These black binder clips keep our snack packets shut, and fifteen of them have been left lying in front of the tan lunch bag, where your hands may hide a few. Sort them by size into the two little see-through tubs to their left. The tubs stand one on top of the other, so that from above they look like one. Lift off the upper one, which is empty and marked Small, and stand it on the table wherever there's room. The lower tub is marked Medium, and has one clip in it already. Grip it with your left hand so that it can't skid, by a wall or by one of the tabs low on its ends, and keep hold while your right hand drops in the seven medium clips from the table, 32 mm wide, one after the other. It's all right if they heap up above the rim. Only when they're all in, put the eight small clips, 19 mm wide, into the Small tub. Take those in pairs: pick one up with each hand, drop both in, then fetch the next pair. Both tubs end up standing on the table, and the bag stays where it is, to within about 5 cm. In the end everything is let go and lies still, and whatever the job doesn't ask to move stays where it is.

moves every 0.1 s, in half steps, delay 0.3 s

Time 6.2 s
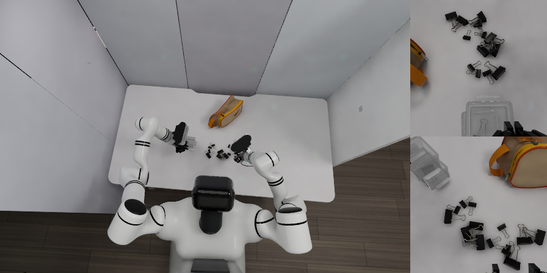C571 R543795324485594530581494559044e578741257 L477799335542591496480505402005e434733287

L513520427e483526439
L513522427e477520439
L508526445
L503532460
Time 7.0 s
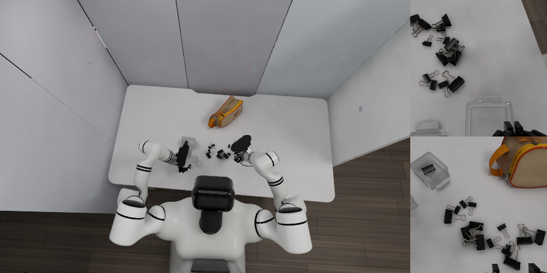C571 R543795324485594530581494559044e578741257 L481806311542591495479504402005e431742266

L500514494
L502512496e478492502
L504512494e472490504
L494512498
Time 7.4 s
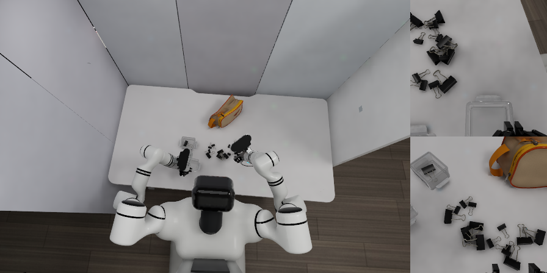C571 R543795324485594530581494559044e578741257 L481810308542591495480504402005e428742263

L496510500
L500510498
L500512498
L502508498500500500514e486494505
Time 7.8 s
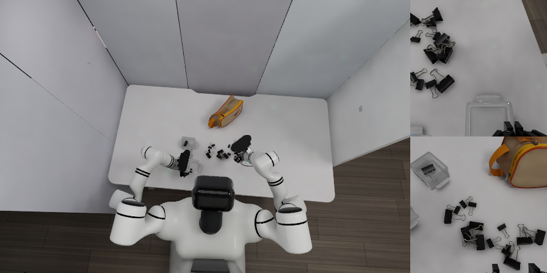C571 R543795324485594530581494559044e578741257 L481812308542591495480504402005e425741263

L502504498500500500514e486494505
L498500502500502500511
hold
hold
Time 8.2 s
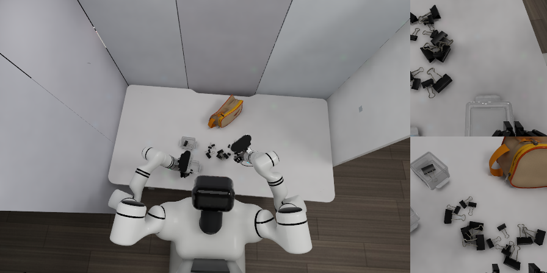C571 R543795324485594530581494559044e578741257 L481814307542591495480504402011e424741263

hold
hold
hold
hold
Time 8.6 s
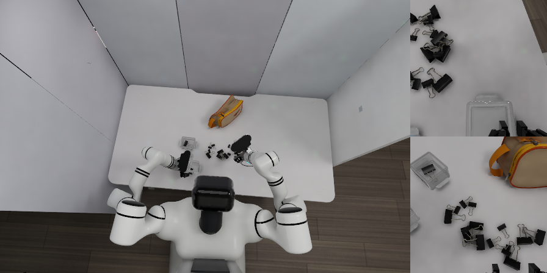C571 R543795324485594530581494559044e578740258 L481814307542591495479504402017e423740264

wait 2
R486504505500486496500 L495472508
R475508508499472492500 L491442517
R477506508500476494500 L493450517
R483504509500478494500e531478540 L482470529502502504540
R480506507499474492500e533472546 L472476550502500506540
R489502511499474492500 L472478556504500506528
R485504509500474494500 L470486554504502506509
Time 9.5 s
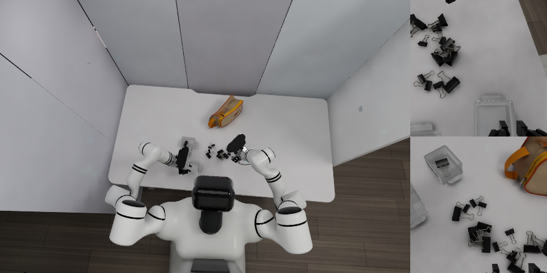C571 R539796325484595527571492570044e579739262 L480806310542591495479504402023e421738268

R481506509500474494500 L466492561503502508500
R482504507500476494500 L468494560503500508500
R482504507499474492500e505478538 L472496562504500506500
R480506507499472492500e503476540 L469500564504500506500
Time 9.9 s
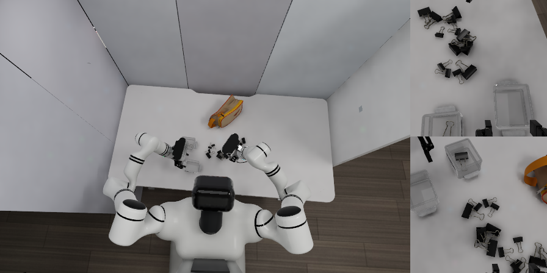C571 R535797326484596523556489582044e583735270 L473803321538592496478505403056e420734277

R485502509500476494500 L470498562504500506500
R484502507500476494500 L472498562502500506500
R482504507499472492500 L469502564502500506500
R482504507499474492500 L470502562504500506500
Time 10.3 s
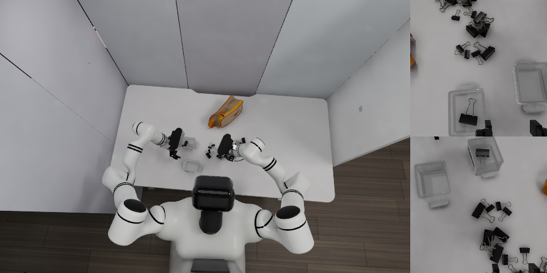C571 R531799327484597520539488591044e582731277 L467803333534594498478506403056e421729286

R478504508499472492500 L476502556504500506500
R475506508497464492500 L478504554
R469506508497462492500 L487502535
R469506510499462490500 L497498516
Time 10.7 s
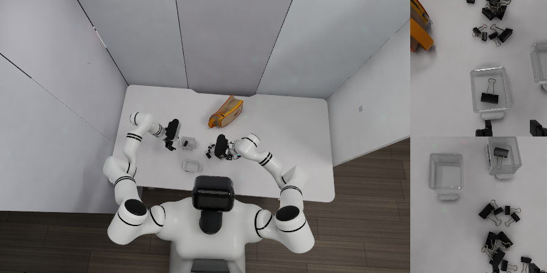C571 R529800329487598516520487597044e580728282 L460804344530595499477506403056e423723294

R467506508499460490500e467470541 L502500504
R467506508497462490500e465468539 L502500502
R471504512499464492500
R473504510499468492500
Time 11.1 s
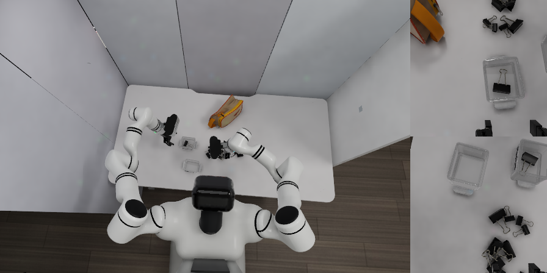C571 R524802330490599511492488599044e574724289 L458804350529596500477507403056e426719298

R476506504498476494500
R478504504500482496500
R482504501500486496500
R486504501500486496500
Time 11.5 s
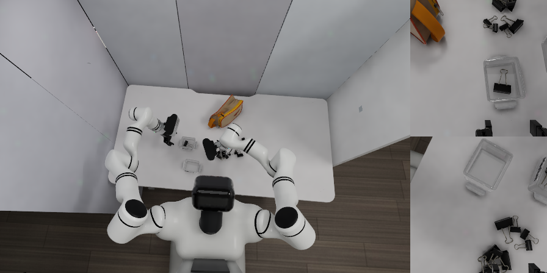C571 R519803332494599508468490594044e567719295 L458804350529596500477507403056e426719298

R486502501500488498500e485482513
R486502501498488498500e485480513
R488500507500488498500
R492502505500492498500
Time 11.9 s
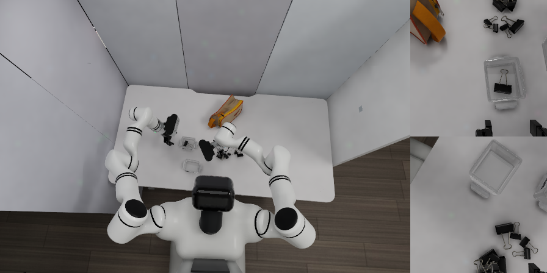C571 R516804333496600507458492590044e562717297 L458804350529596500477507403056e426719298

R494502498
hold
hold
hold
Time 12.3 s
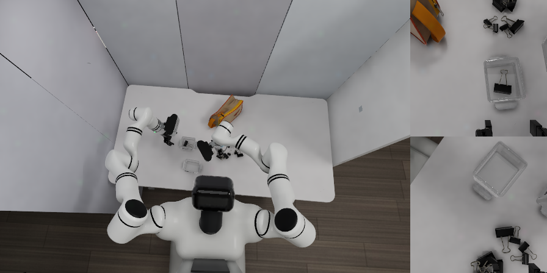C571 R514804334497600506452493588044e560714298 L458804350529596500477507403056e426719298

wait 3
R481512491500496500500 L511526491496490496500
R465526485500492500500 L525550482491480493500
R458532479500488500500 L525556480492484495500
R462532481500488500500 L521548490494492496500
R473530486500492500500 L516534497
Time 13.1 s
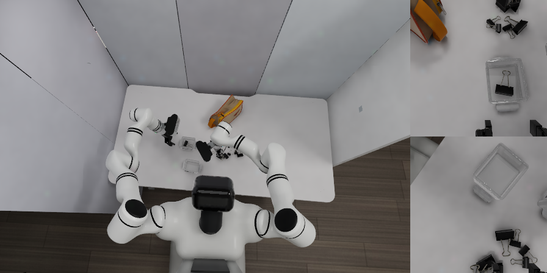C571 R512806333496600506451493587044e558715298 L460807349530595500482506402056e427720298

R479530491502494500500 L518522501
R490526495e482494501 L514516501
R492522497e484490503 L510514501
R494514504 L508506503502500498493
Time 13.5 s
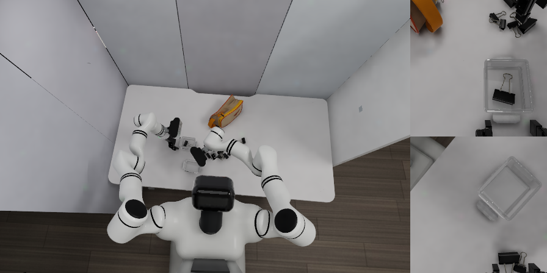C571 R505812330496600506446493584044e551716296 L463816347532595498488502401056e431721298

R498516502 L506500502502500498493
R498514498 L502498502500500500487
R500512500 L500500500498500500491
R500508500 L506498500500502500495
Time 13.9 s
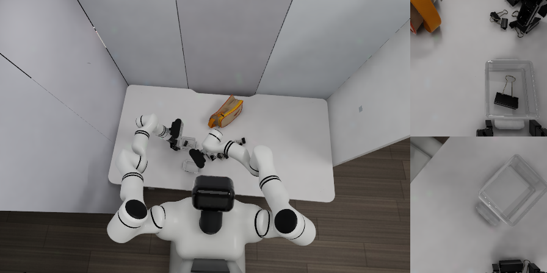C571 R504816329496600506445492583044e549716296 L464818347532595499487503401053e433721299

R498506500e492490505 L508498501
R498504500500500500460e494490506 L504502496500500500460
R500498504500502500460 L500502496498500500460
R504500504500500500469 L498502496498500500462
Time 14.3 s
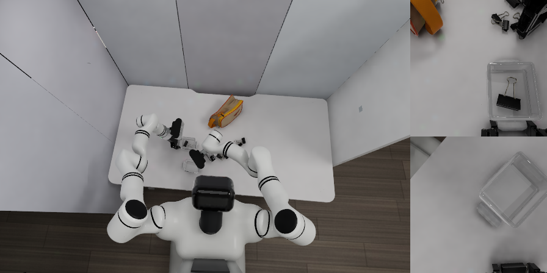C571 R504819329496600506444493583044e547716295 L465818348533594499487503401042e434721299

R504500502500500500469 L498502496498500500462
R504500502500500500469 L498502496498500500462
R500478502 L498502496
R498460504 L498502496
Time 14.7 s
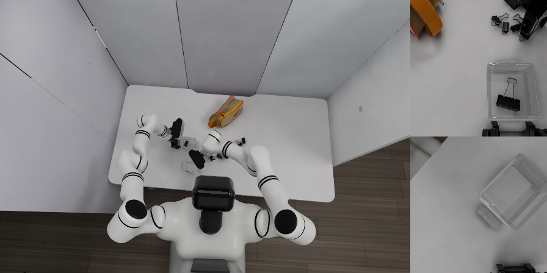C571 R504819329496600506444493583031e547715296 L466818348533594499487503401039e434721299

R498468506 L498502496
R493474509 L498502496
R487474509 L498502498
R485476511 L498502498
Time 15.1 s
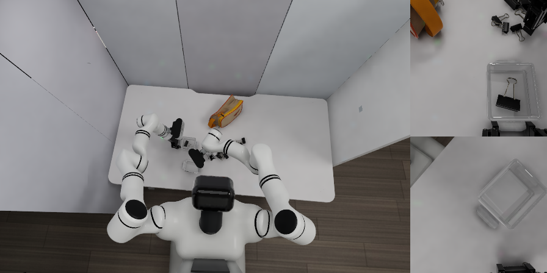C571 R503814329496600506444493583031e548713297 L466818348533594499487503401039e434721299

R489482509 L498502496
R490484505e487478509 L498502496
R490486503e489478509 L498502496
R491486509 L498502498
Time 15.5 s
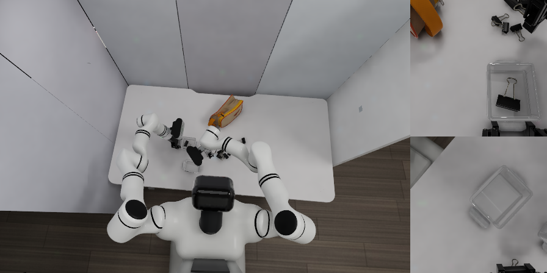C571 R501810331496600506445493583031e547711299 L466818348533594498487503401039e434721299

R492490507
R492490505
R492490503
R494492500
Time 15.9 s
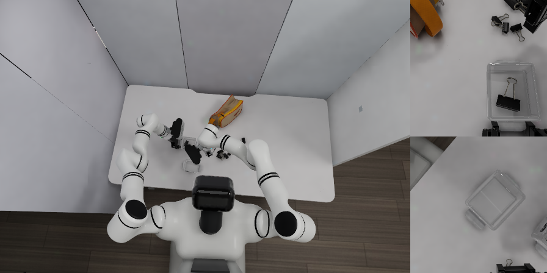C571 R500807332496600506444493583031e545708300 L466818348533594498487503401039e434721299

R496496498
hold
hold
hold
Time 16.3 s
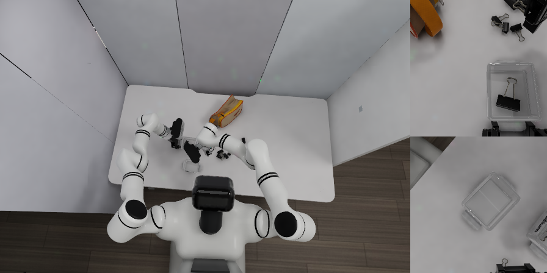C571 R499806333496600506444493583031e544707300 L466818348533594498487503401039e434721299

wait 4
R479500512501508512490
R460498523502518526490
R456496527502522534490
R462496527502520534490
R466498529502520534490
R466498529502522534490
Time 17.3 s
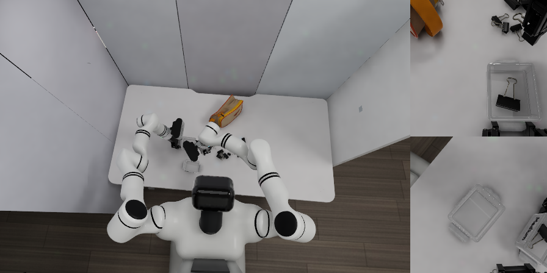C571 R492805335484598507452486586031e547708300 L466818348533594498487503401039e434721299

R468500526502522530490
R472500522502518526490
R477500516501512520490
R481504509501510516490e512508495
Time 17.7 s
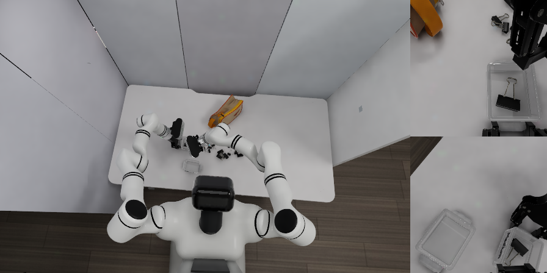C571 R484804340463592513469475592031e556713299 L466818348533594498487503401039e434721299

R482506507501508514490e508506495
R489504511501508512490
R493504511501506510490
R490504505499504508490
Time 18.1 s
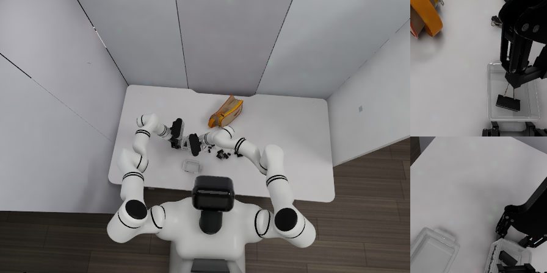C571 R479805343451586517480470593031e559717297 L466818348533594498487503401039e434721299

R488504505499506508490
R488504503501506508490
R492504501500504504514
R496506498500500502509e500494504
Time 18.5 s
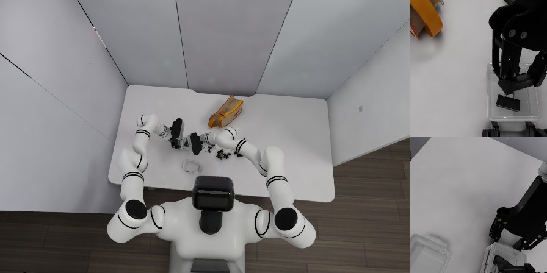C571 R477805345447582519486469594031e559718296 L466818348533594498487503401039e434721299

R498504498500500502507
R502498506
R502498504
hold
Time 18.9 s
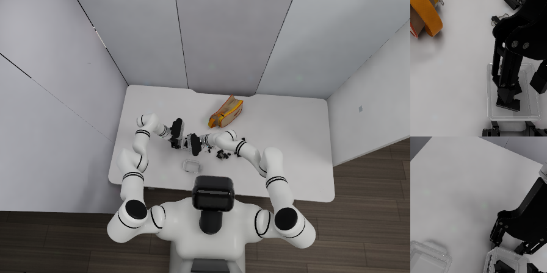C571 R476806344445581520488469594039e559719295 L466818348533594498487503401039e434721299

R504500504
R504500504
R502500502
hold
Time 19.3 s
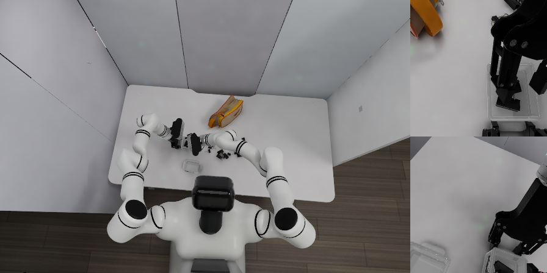C571 R476806345445581521489468594039e559718295 L466818348533594498487503401039e434721299

hold
R528492502500500494507
R558482504497500488507
R559484510499500488505
R563492511499500488500
R569500505499498488500
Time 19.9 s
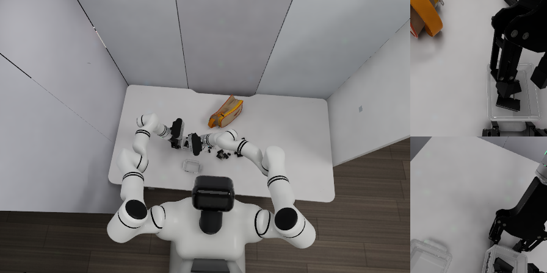C571 R479805344446582520488469594043e562717296 L466818348533594498487503401039e434721299

R579502508499500486500
R579502506497500484500
R579500506497500484500
R577500506499500484500
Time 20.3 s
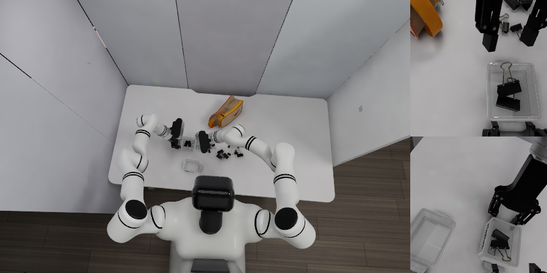C571 R492803346453586519485471595046e569713298 L466818348533594498487503401039e434721299

R577500504499500484500
R577500506497500484500
R577500506497500484500
R577500504497500484500e522494496
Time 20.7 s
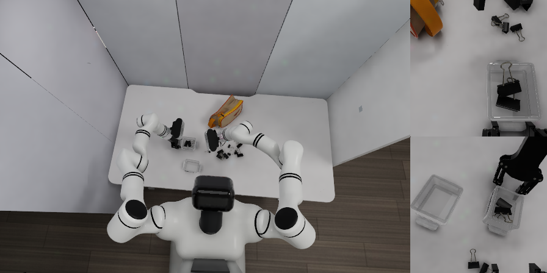C571 R507804347463591517482474595046e575710299 L466818348533594498487503401039e434721299

R577500504497500484500e520496495
R576502502497500484500
R575500505499500484500
R577500506499500484500
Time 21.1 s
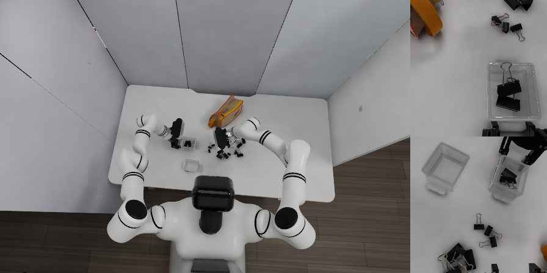C571 R522804348473595515479479595046e580707299 L466818348533594498487503401039e434721299

R577500504497500484500
R575500505497502486500
R566500503497500488500
R556500502497500490500
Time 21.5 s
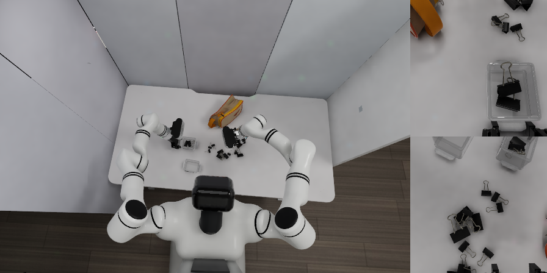C571 R537804348484598514476482595046e583705299 L466818348533594498487503401039e434721299

R546500501499502492500
R528500500
R524500500500500496500
R522500502
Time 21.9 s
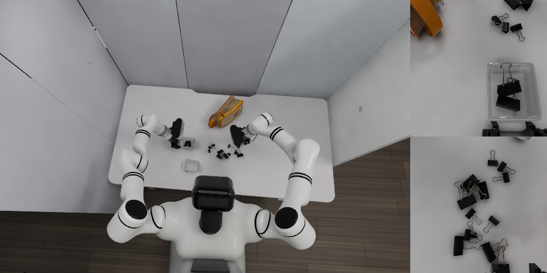C571 R550804349492599513475486596046e586703299 L466818348533594498487503401039e434721299

R522500500498500496500
R518500501
R512498501
R510498501500500498500
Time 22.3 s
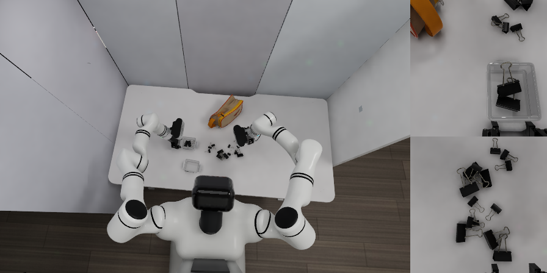C571 R555804350494599513475486596046e587703298 L466818348533594498487503401039e434721299

R512498499
R512500499
R512500499500500498500e500508496
R506500500
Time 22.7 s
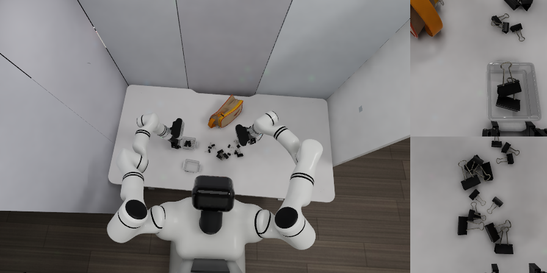C571 R557804350496599512475487596046e588702298 L466818348533594498487503401039e434721299

hold
R498502498
hold
hold
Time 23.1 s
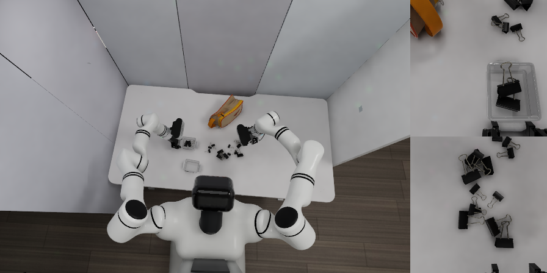C571 R559804350497599512475487596046e588703297 L466818348533594498487503401039e434721299

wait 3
R486522499
R474542498
R470548498
R476542502
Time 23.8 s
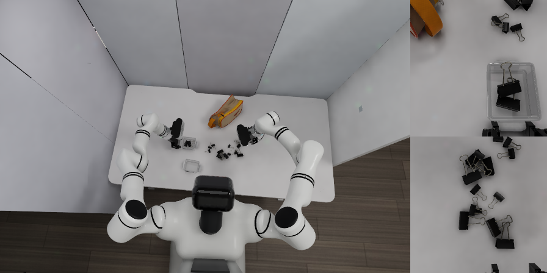C571 R559805350497599512475487596046e587704297 L466818348533594498487503401039e434721299

R486534503
R488526501
R494520502
R496516502
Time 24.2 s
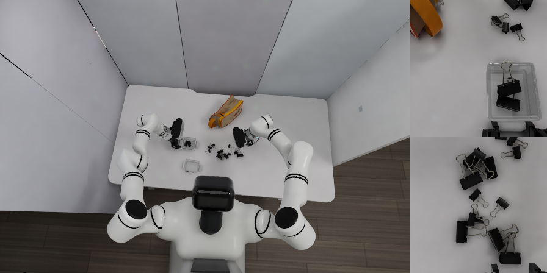C571 R555813350497599512475488596046e582709298 L466818348533594498487503401039e434721299

R496512502
R494508502
R494504504500500500460
R496500504500500500460
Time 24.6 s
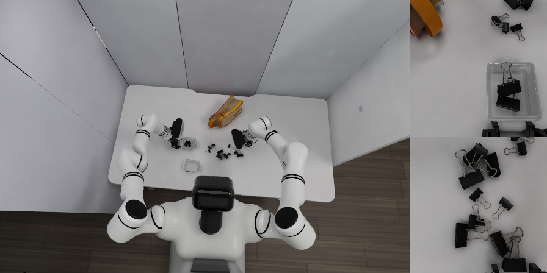C571 R555817350497599512475488596046e578711298 L466818348533594498487503401039e434721299

R494498502500498500466
R498498502500498500468
R498500502500500500468
R498500502500500500468
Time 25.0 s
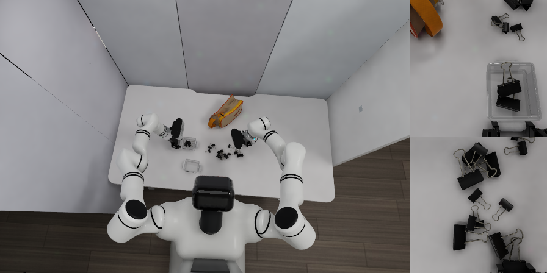C571 R555818350497599512475488596032e577711298 L466818348533594498487503401039e434721299

R490474501
R484446499
R462434503
R442434502
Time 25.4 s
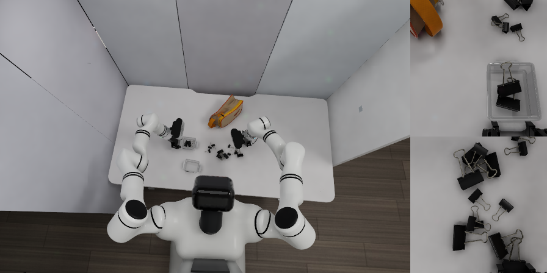C571 R554818350497599511474488596032e576711298 L466818348533594498487503401039e434721299

R454460501
R490488503e496502500
R508500501e502508496
R504504498
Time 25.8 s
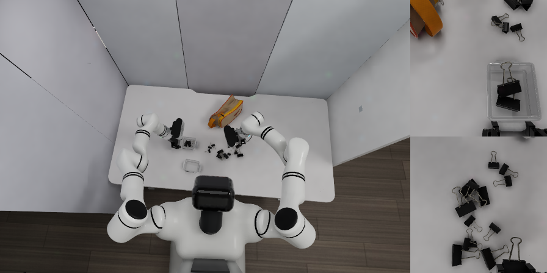C571 R544806349496599511475488596032e578706300 L466818348533594498487503401039e434721299

hold
hold
hold
hold
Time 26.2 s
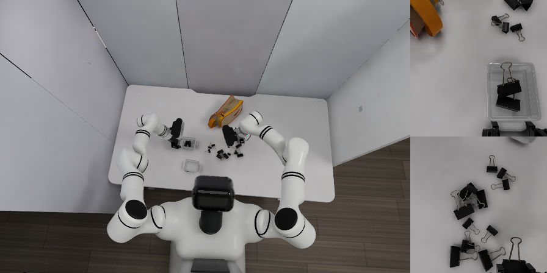C571 R544805350497599512474488596032e577706301 L466818348533594498487503401039e434721299

R470500498501504510490
R438498497501506518490
R425498493502506522490
R427498493502506524490
R427500493502508526490
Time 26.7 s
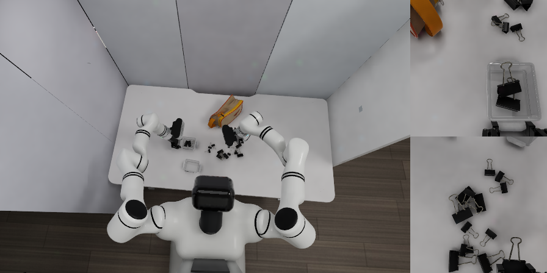C571 R540805350493599512476487596032e577706300 L466818348533594498487503401039e434721299

R431500493502508526490
R429498491502506526490
R427498493502508528490
R435498493500508524490
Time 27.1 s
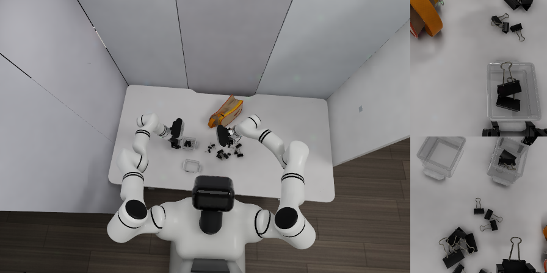C571 R525805349477596514484481597032e578710298 L466818348533594498487503401039e434721299

R437500493500508524490
R427498495502508528490e490542473
R433500493502506524490e488542473
R435502489500506522490
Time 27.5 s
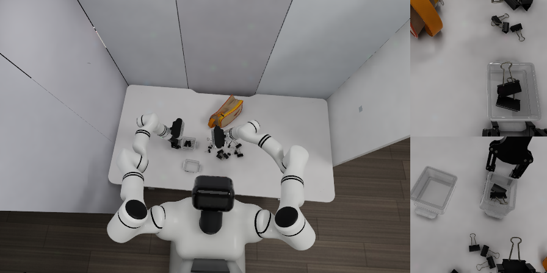C571 R511804348461590517492478597032e578715295 L466818348533594498487503401039e434721299

R437500493500506522490
R441498492499506520490
R451500494501506516490
R472500496501504510490
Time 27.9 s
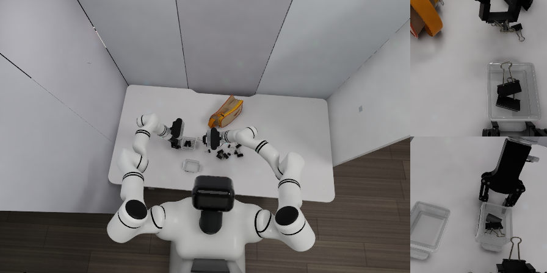C571 R498804347447582521501476597032e576722291 L466818348533594498487503401039e434721299

R480504497501502508490
R480504499501502508490
R476504496499502508490
R480502497498502506490
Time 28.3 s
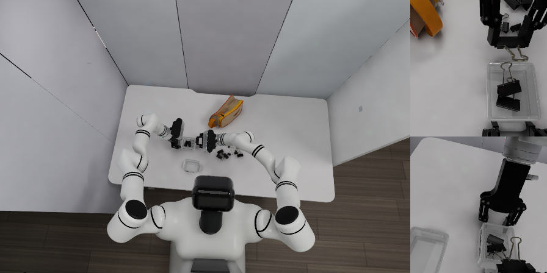C571 R490804346440577523506476597032e573725288 L466818347533594498487503401039e434721299

R484502499
R486502499500502504490e498496504
R486500501e500496504
R490500505502502504490
